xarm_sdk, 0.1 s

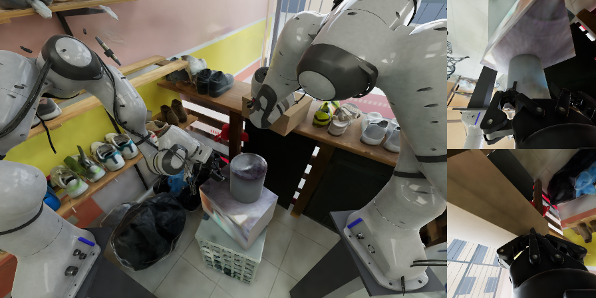R 624 -221 93, 62 -14 -77, 3 99 -15, 0. L 328 -31 -57, 1 -66 -75, 100 1 -1, 88. Camera -235 0 624, 73 -3 -69, -6 -100 -2
right.set_servo_cartesian([623.5, -221.2, 92.7, -168.7, 38.4, -174.7])
right.set_gripper_position(0)
left.set_servo_cartesian([328.3, -31.3, -57.5, -179.6, 41.4, 91.1])
left.set_gripper_position(843)

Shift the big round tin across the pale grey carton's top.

right.set_servo_cartesian([630.6, -253.4, 95.5, -169.6, 37.7, -173.6])
right.set_gripper_position(4)
left.set_servo_cartesian([328.3, -31.3, -57.5, -179.6, 41.5, 91.2])
left.set_gripper_position(850)
